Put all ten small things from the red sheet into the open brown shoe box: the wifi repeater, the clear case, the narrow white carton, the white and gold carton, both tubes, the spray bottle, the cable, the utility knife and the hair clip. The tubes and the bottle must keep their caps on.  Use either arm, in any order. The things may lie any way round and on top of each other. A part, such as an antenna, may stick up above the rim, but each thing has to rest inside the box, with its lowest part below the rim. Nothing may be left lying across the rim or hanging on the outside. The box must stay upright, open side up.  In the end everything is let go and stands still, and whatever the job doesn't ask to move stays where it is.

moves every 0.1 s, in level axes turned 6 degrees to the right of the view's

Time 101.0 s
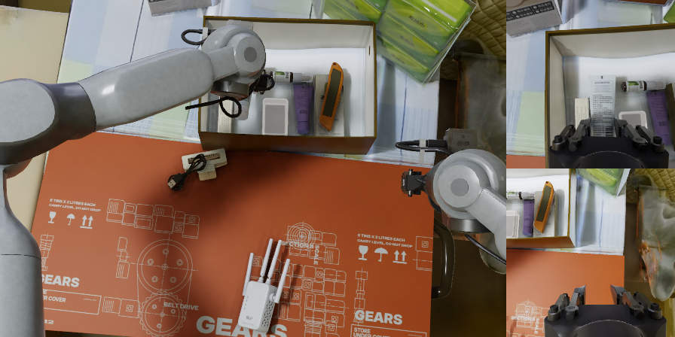C567 R572661330498597526600500508039e634557251 L491682373500597526600499502035e425573306

L506550494500494501490
L502540493500496501490e510530497
L503535493e508526497
L501525497
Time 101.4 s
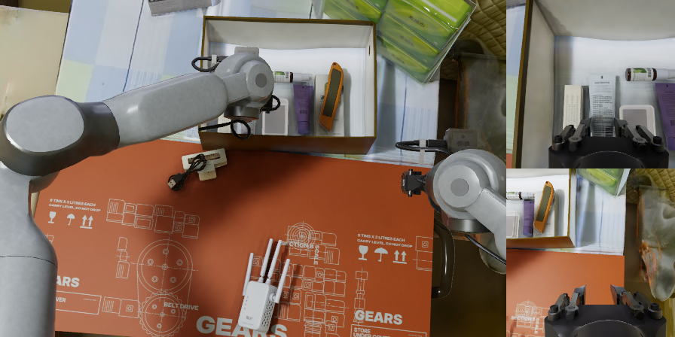C567 R572661330498597526600500508039e634557251 L493699370498597526600500508035e430585306

L500519500
L497511502500499500514
L497506501500500500510
L498502502500500500508
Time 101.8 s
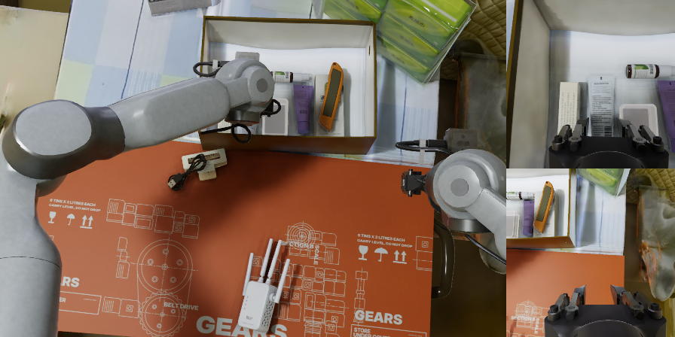C567 R572661330498597526600500508039e634557251 L494704370499597526600499508044e432588305

L498502501
L498502500
L499502499
L498501500
L498501500
L498501500
L498501500
L498501500
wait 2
L498488496
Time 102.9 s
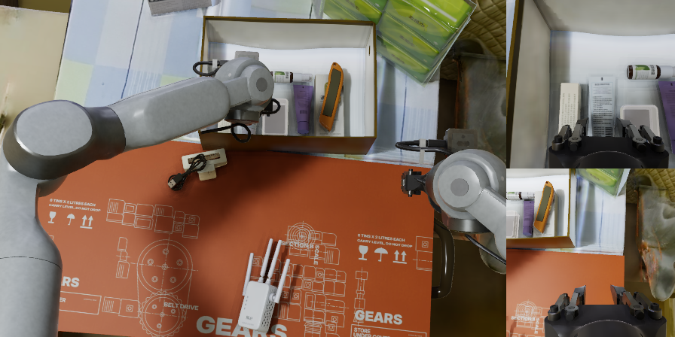C567 R572661330498597526600500508039e634557251 L494704370498597526600500508044e432588305

L497475492
L494457488502506499500
L491446482504513498500
L483443476505518498500
